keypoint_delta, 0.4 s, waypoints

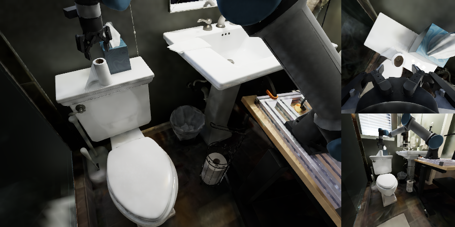R -303 333 665, -14 98 10, 56 0 83, 85. Camera 1275, 0 72 69, 100 0 0

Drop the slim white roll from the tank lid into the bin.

R492550512496500497502499504
